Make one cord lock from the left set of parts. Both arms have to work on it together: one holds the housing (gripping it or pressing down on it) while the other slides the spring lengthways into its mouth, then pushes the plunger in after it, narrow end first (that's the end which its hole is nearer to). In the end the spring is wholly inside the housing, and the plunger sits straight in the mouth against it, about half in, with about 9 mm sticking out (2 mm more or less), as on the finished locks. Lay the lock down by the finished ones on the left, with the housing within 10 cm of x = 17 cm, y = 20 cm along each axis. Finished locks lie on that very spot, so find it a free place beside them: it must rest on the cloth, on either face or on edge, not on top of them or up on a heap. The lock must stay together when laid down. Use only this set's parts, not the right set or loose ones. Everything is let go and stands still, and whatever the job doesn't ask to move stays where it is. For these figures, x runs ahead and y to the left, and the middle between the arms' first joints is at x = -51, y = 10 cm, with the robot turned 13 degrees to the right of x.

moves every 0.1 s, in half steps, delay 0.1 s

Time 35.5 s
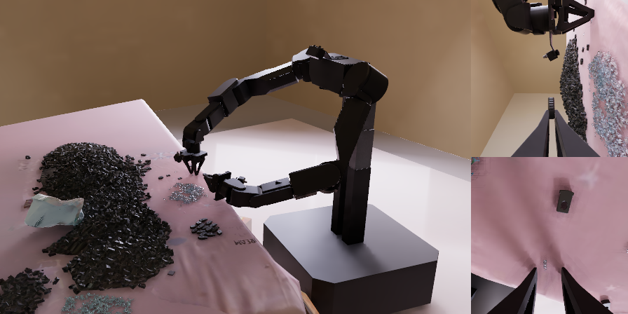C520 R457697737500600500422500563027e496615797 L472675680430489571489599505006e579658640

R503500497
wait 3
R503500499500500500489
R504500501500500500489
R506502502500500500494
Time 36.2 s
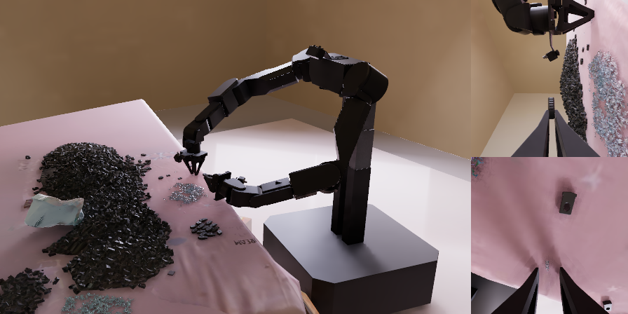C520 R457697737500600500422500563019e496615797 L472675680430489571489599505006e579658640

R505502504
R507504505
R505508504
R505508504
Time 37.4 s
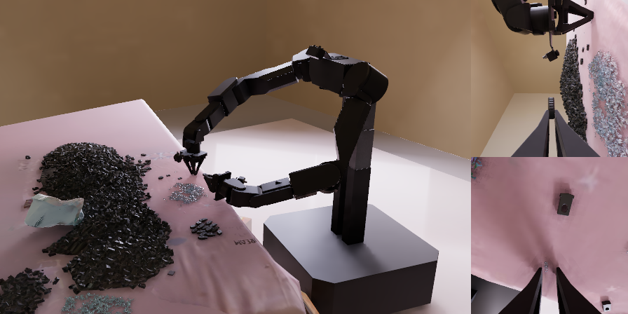C520 R457697737499600500422500563015e496614797 L472675680430489571489599505006e579658640

R504504501
R504504501
R504504501
R504504501
R504504501
R504504499
R504504501
R504504499500498500495
R504504501500500500495
R502504501500500500494
R501504503501500498495
R501500503503500499495
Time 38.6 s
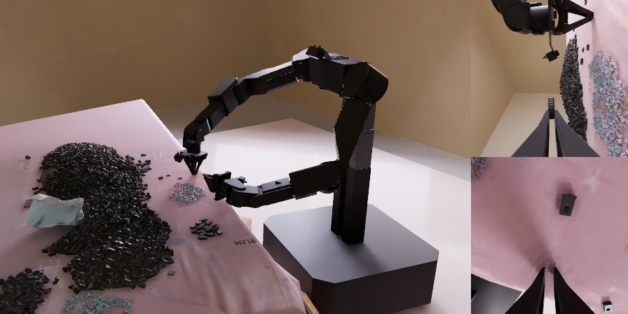C520 R457697737499600499422500563007e496614797 L472675680430489571489599505006e579658640

hold
R501500504
hold
hold
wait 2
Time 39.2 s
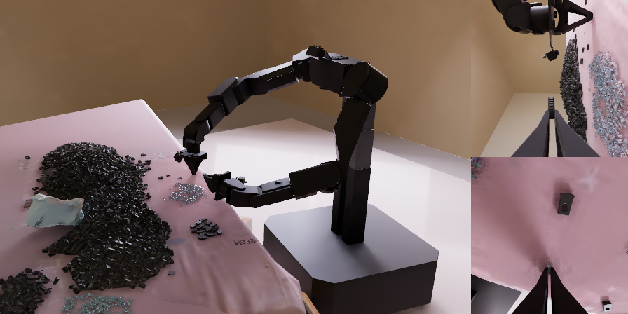C520 R457697737499600500422499563003e496614797 L472675680430489571489599505006e579658640

hold
hold
R498482499
R499466497500498500500
R497440478497480503500
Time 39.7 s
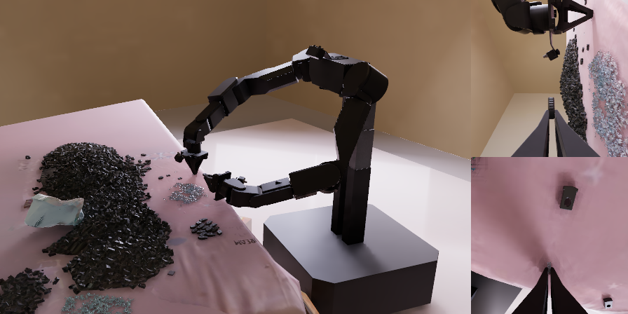C520 R459697737501600501422500562003e495613797 L472675680430489571489599505006e579658640

R493422468495468507500
R482410449494466511500
R486418440495464509500
R492436433497464509500
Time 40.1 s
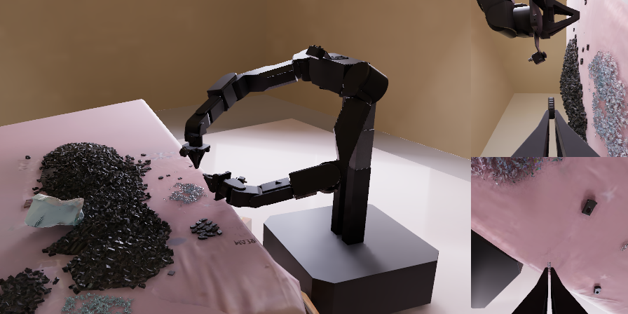C520 R461687733501600501411500545003e494608796 L472675680430489571489599505006e579658640

R496442422497464509500
R497446420497464508500e488454438
R492450423497466509500e490452435
R487454425497468509500
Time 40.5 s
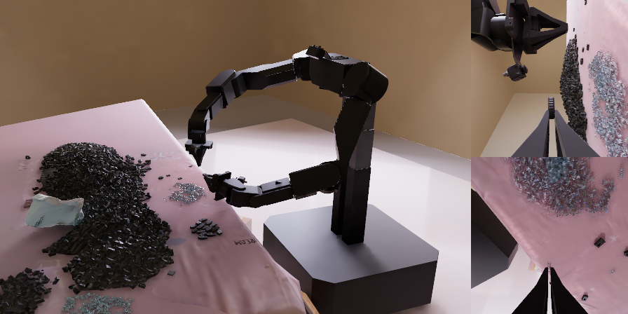C520 R464681719499600501402499517003e492603787 L472675680430489571489599505006e579658640

R491462426497468508500
R491468424497468508500
R489466424497468509500
R482468451497484509500
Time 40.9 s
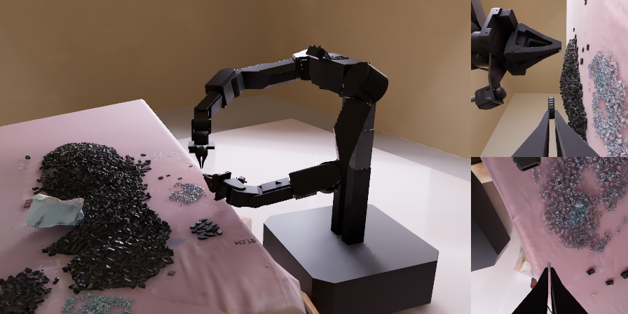C520 R467678706497600500401497490003e492600774 L472675680430489571489599505006e579658640

R483470458497488508500
R487476461498484506500
R485474452497484508500
R489472455495488507500
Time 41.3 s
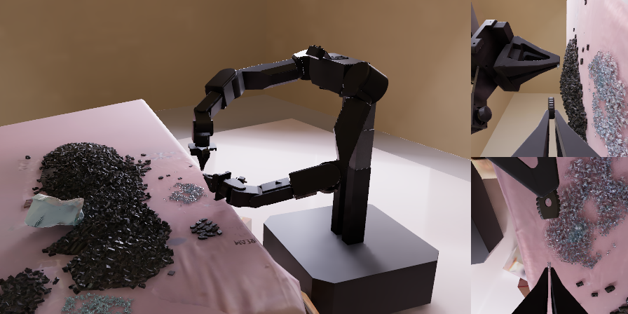C520 R469677698496600499403496477003e493599766 L472675680430489571489599505006e579658640

R484472469495492507500
R483476477498494506500
R482476479498496506500
R487474472496494505500
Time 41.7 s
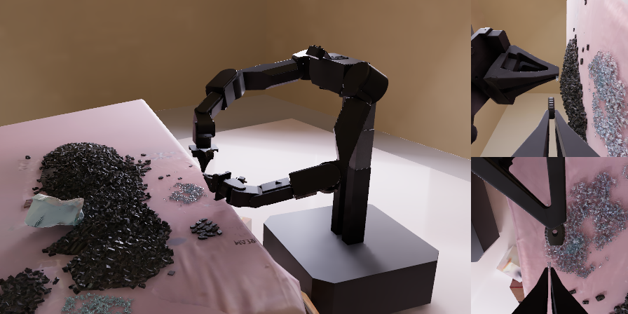C520 R470677694495600499405495469002e494598761 L472675680430489571489599505006e579658640

R486474474496494505500
R483474477497498508500
R485476477498502506500
R488476481496502505500
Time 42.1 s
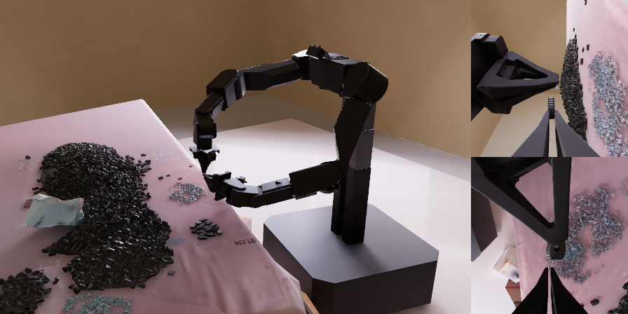C520 R470677691495600499406495465002e494598758 L472675680430489571489599505006e579658640

R485476484496502505500
R486476491
R484476490
R487476489
R485476488
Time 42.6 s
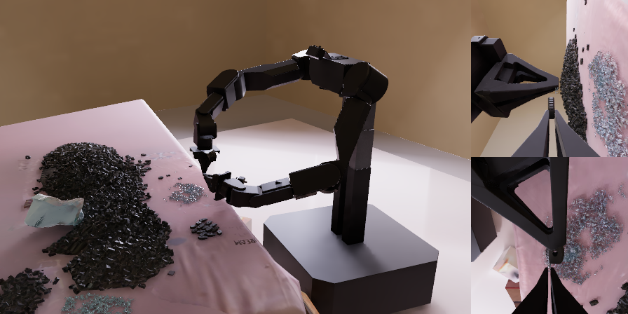C520 R470677690494600499406494465002e495598756 L472675680430489571489599505006e579658640

R489480490
R494488494
R497494497
R499496497
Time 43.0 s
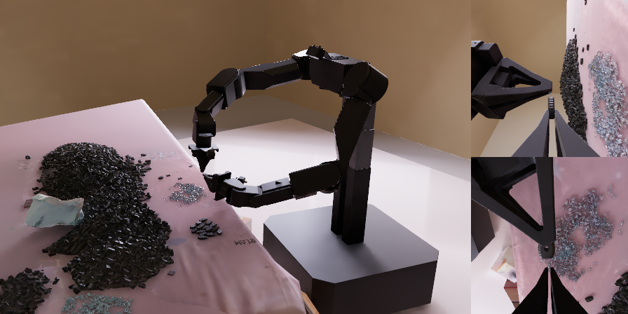C520 R469675689493600498406492466002e495596756 L472675680430489571489599505006e579658640

R499496497
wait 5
R502502501
R504504501
R504504501
R504504501
R506504502
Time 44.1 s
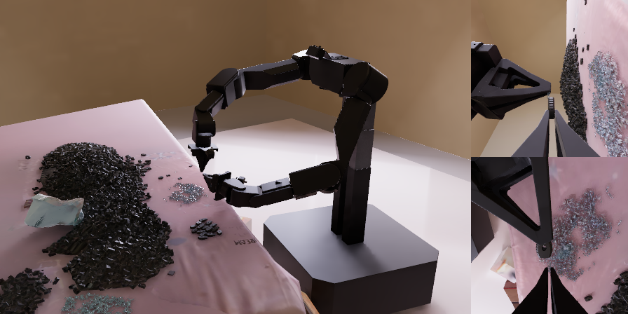C520 R469674689492600497406492466002e495596756 L472675680430489571489599505006e579658640

R506506502
R506506502
R506504502
R506504502
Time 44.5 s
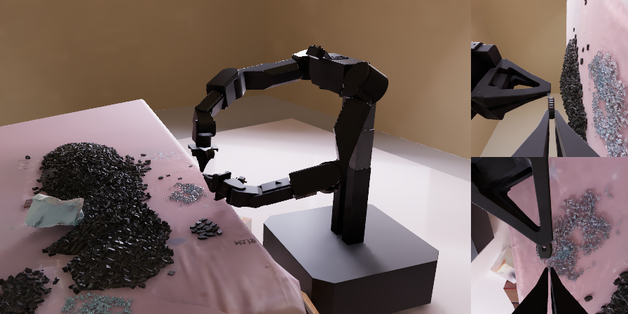C520 R469674688492600497406492466002e495596756 L472675680430489571489599505006e579658640

R506504500
R504504501
R502504501
hold
R502504501
R504504501
R504504501
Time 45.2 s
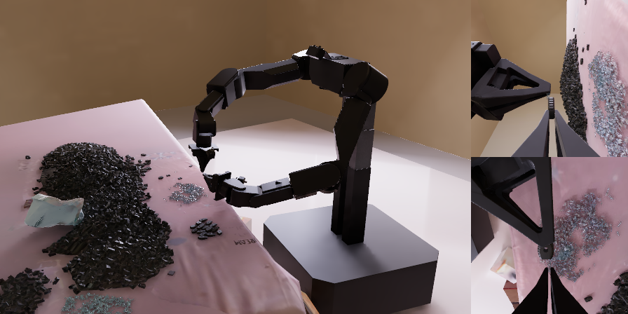C520 R469674688492600497406492466002e495596756 L472675680430489571489599505006e579658640

R501504503
R499504504
R499506504
R499506504
R499506504
R499504504
R499504504
R499504504
R499504504
R499504504
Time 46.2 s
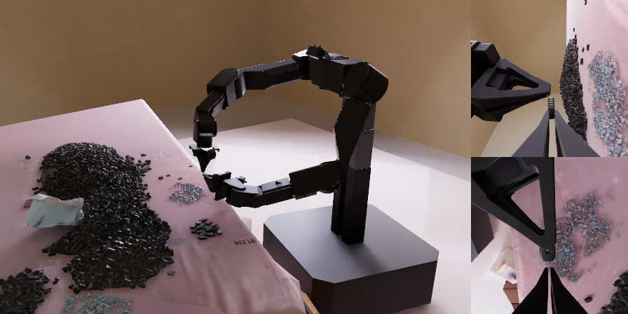C520 R470675688492600497406491466003e495597756 L472675680430489571489599505006e579658640

hold
hold
hold
hold
R501500498
R503502497
R503502497
R503502497
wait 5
R501500496
R502502494
R505502493
R503500491
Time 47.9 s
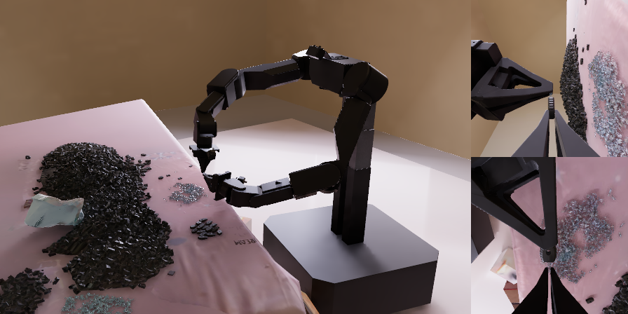C520 R470675688492600497406492466003e495597756 L472675680430489571489599505006e579658640

R503500492
R500500494
hold
hold
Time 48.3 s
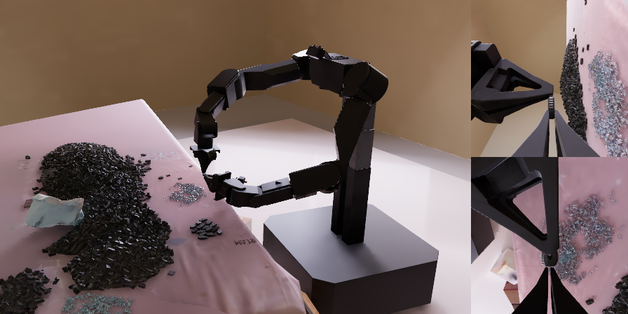C520 R470675687492600497406492466003e495597755 L472675680430489571489599505006e579658640

hold
hold
hold
hold
hold
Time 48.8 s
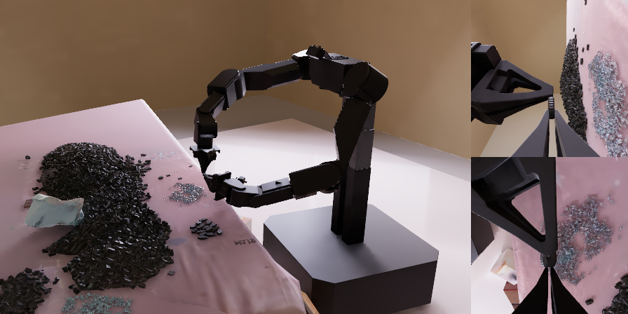C520 R470675687492600497406491466003e495597755 L472675680430489571489599505006e579658640

hold
R503500497
R505500493
R505500493
R503500492
R502500494
R504500495
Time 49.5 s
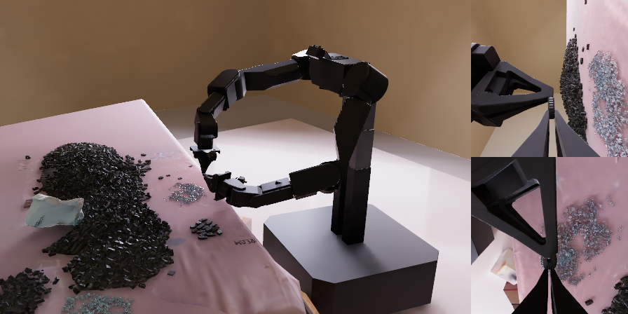C520 R470675686492600497406491466003e495597754 L472675680430489570489599505006e579658640

R503500497
hold
R503500497
R503500497
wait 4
R503500499498500499519
R503500499498500499519
R502500501500498500513
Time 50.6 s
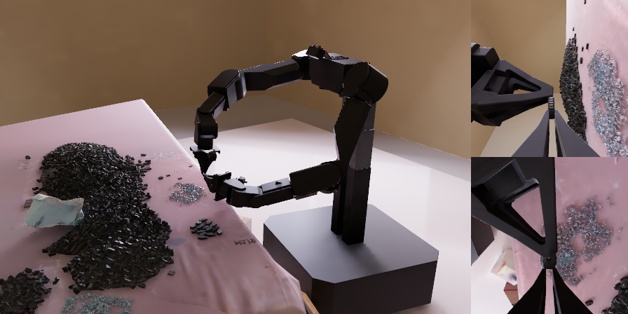C520 R470676686492600497406491467012e495597754 L472676680430489571489599505006e579658640

hold
hold
hold
hold
R493500512500500500511
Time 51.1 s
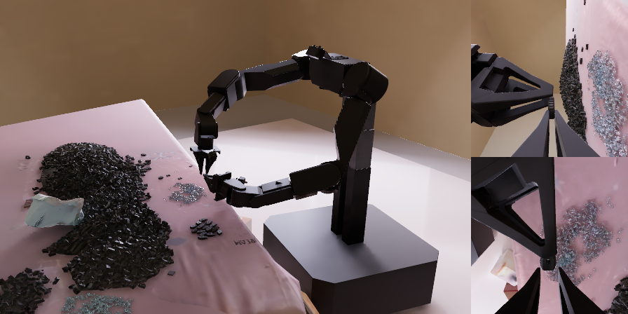C520 R471676685492600497406491466019e495597754 L473676680430489571489599505006e579658639

R491498520500500500511
R485498531500496500507
R477496539502492501500
R472494541503478503500
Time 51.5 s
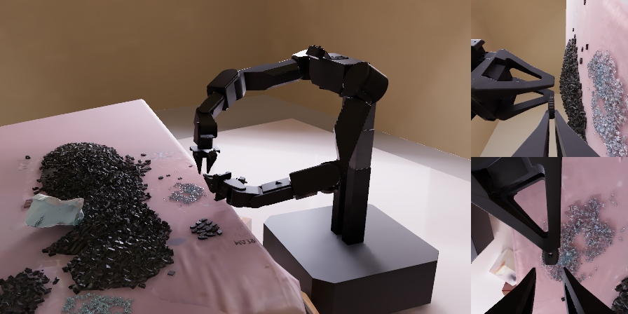C520 R470676688493600496407492463029e495597756 L472676680430489571489599505006e579658639

R471496538503466503500
R463490538503466503500
R450486539504468508500
R452486538502468507500
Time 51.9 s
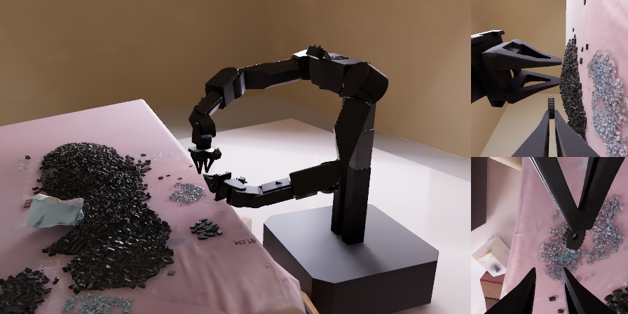C520 R468678695495600496421493439029e494596757 L472676680430489571489599505006e579658639

R459490536502466505500
R459490536502468505500
R460488534502468505500
R462490535503464503500
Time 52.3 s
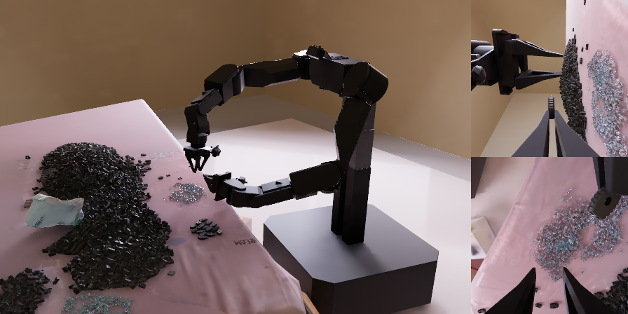C520 R462679701494600494441492420029e494592757 L472676680430489571489599505006e579658639

R466492535505462504500
R469496533506462506500
R471498534504460506500
R469498538505462504500
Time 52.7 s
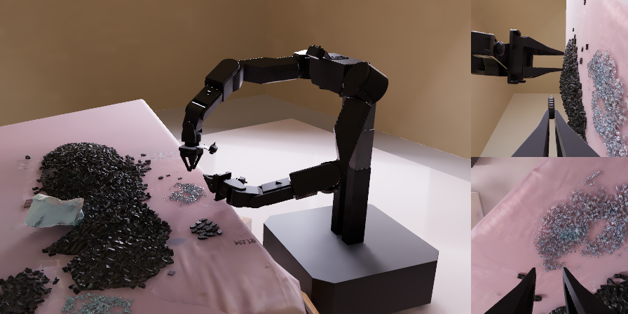C520 R457680706495600494466492406029e495588756 L472676680430489571489599505006e579658639

R465500543507462505500e493498525
R467500537505462504500e491506531
R478508526499466497500
R480520531504462499500
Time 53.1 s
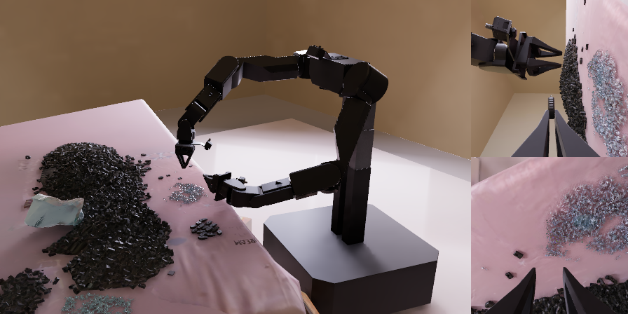C520 R450679711493600494496494400029e494586759 L472676680430489571489599505006e579658639

R479522535506464500500
R469520540505466504500e492526533
R465520545505466504500e489534541
R472526535497472497500
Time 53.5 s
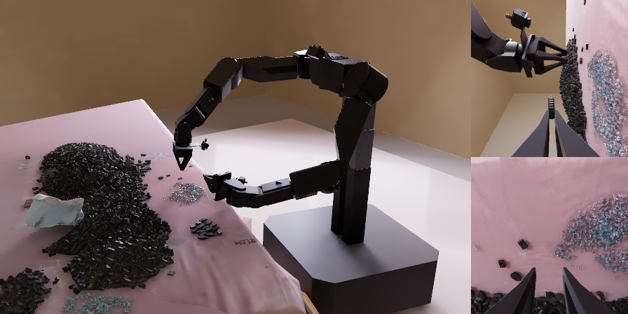C520 R446683716494600496528498404029e493589761 L472676680430489571489599505006e579658639

R468520529501470503500
R472508524503484503500
R477514523503486503500e498530518
R481518518503480503500e499536521
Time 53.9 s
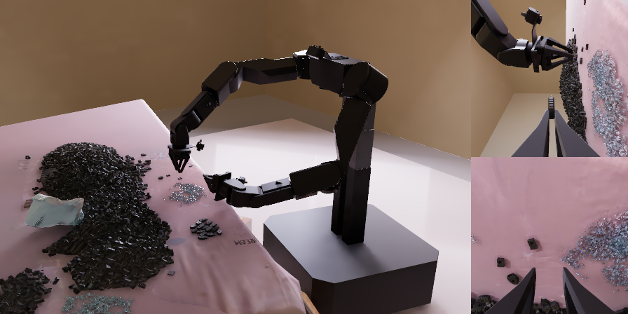C520 R443687719494600496548499412029e493593764 L472676680430489571489599505006e579658639

R489522513497488497500
R482512519501492503500
R478502513501492504500
R486506510501488503500e500520511
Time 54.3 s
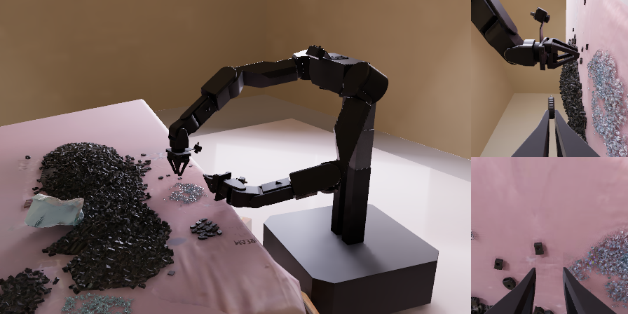C520 R442690720496600494558498419029e493599766 L472676680430489571489599505006e579658639

R486514514503490503500e501526509
R497514503494496498500
R490506509500498500500
R486500510501496503500
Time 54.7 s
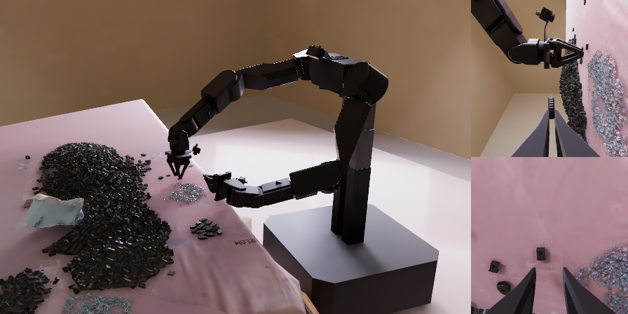C520 R442693721496600495565499424029e493602766 L472676680430489571489599505006e579658639

R486500508
R494502506
R494500504
R495498502
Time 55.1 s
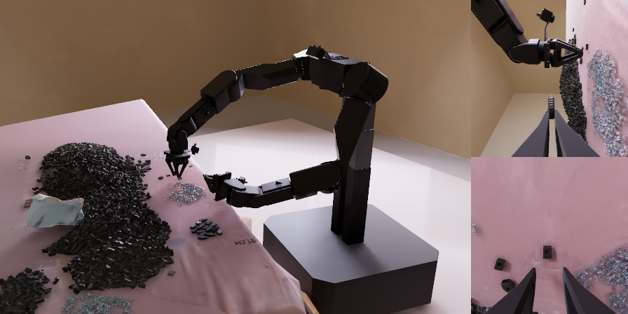C520 R441693722495600495566499425029e493602766 L472676680430489571489599505006e579658639

R495498502
R495498502
R495498502
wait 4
R502504501
R503508503
R507512505
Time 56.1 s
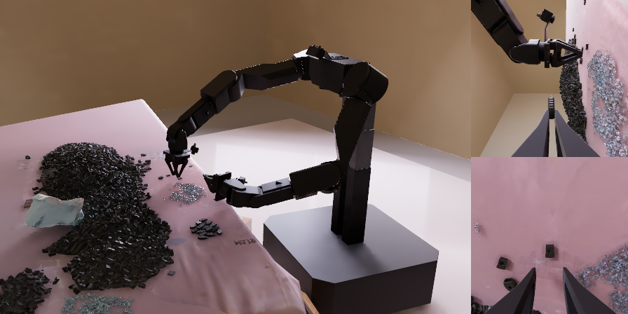C520 R440693722495600495566500425029e493602766 L472676680430489571489599505006e579658639

R508514507
R508514507
R508512507
R508510507e499512515
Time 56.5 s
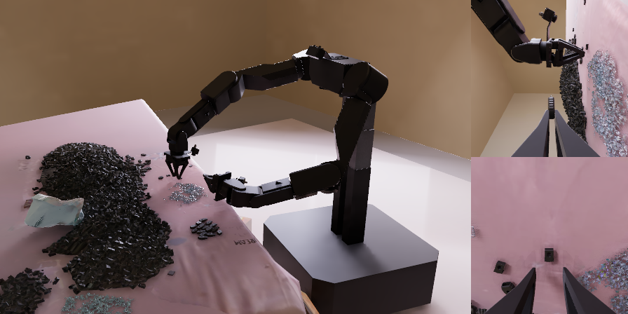C520 R440694722494600495566500425029e493603767 L472676680430489571489599505006e579658639

R509510505e499512515
R513508500496502494500
R509504503
R505500504
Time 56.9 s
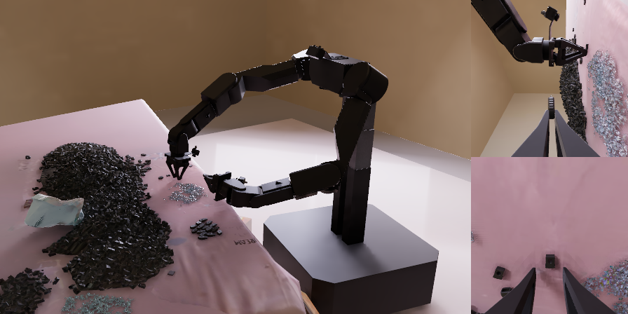C520 R441696723494600496566501425029e493605767 L472676680430489571489599505006e579658639

R503500503
R504500501
R504502501
R504502499
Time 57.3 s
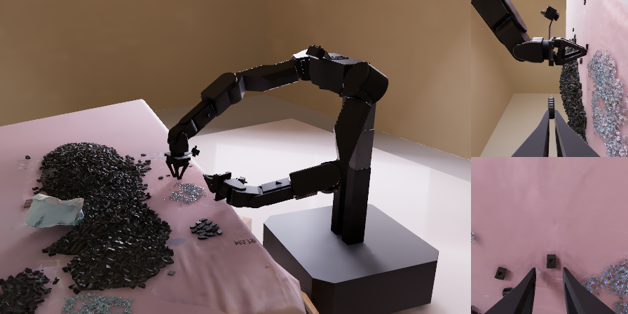C520 R441696723494600496566501425029e493605768 L472676680430489571489599505006e579658639

hold
hold
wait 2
R501498503
R503496503
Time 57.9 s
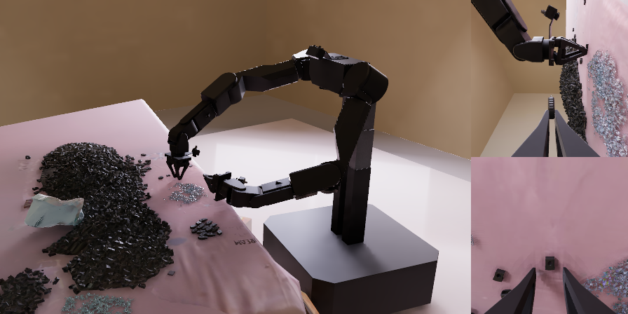C520 R441696723495600495566500425029e493605768 L472676680430489571489599505006e579658639

R503496503
R502492501
R500490500
R497488501
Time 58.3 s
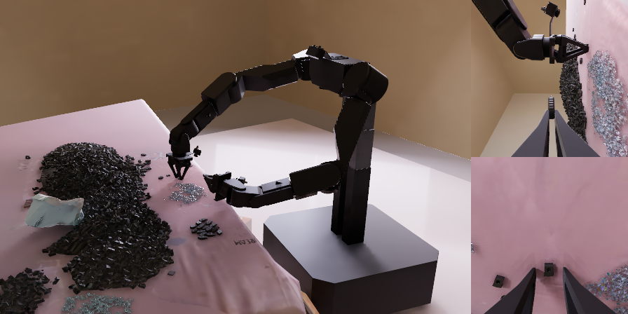C520 R443697724496600496566499425029e493605770 L472676680430489571489599505006e579658639

R496490501
R494492498
R494492498
R494492498
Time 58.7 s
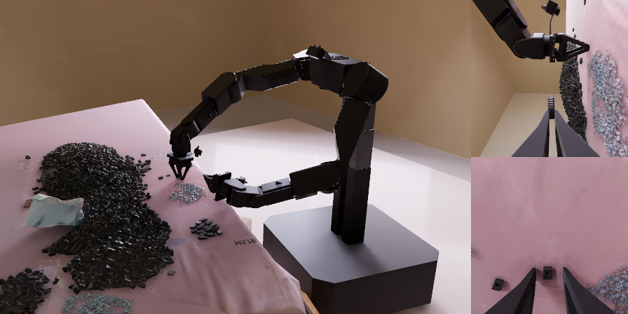C520 R444697725496600496566499425029e493604771 L472676680430489571489599505006e579658639

R494492498
R494492498
R496494499
R496496499
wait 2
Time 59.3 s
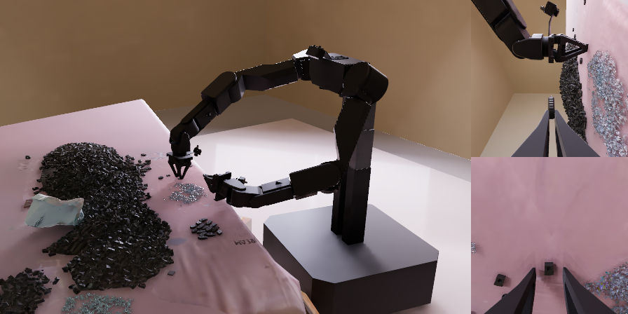C520 R443696725496600496566499425029e493604770 L472676680430489571489599505006e579658639

hold
R498500499
R496500499
R494500498
R492500497
R493500495
R496502494
R496504494
